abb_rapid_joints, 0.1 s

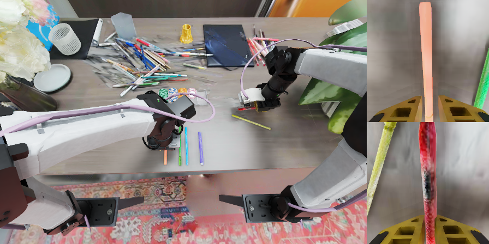R joints -1 113 80 -57 0 -94, 359 -317 30, -1 -1 -100, 100 6 -1, 8. L joints -51 108 71 -54 0 -52, 205 53 27, -1 2 -100, 1 -100 -2, 15. Camera 56 -2 553, 42 -2 -91, -2 -100 1
T_ROB_R: MoveAbsJ [-0.8,113.4,79.5,-56.8,0.3,-94.5], vmax, fine, tool0;
T_ROB_R: g_MoveTo 7.7;
T_ROB_L: MoveAbsJ [-51.4,108.2,71.4,-54.5,-0.1,-51.8], vmax, fine, tool0;
T_ROB_L: g_MoveTo 14.7;

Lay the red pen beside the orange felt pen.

T_ROB_R: MoveAbsJ [8.6,105.9,80.5,-64.6,0.2,-75.8], vmax, fine, tool0;
T_ROB_R: g_MoveTo 0.0;
T_ROB_L: MoveAbsJ [-49.6,103.4,75.7,-62.6,-0.1,-50.1], vmax, fine, tool0;
T_ROB_L: g_MoveTo 13.7;
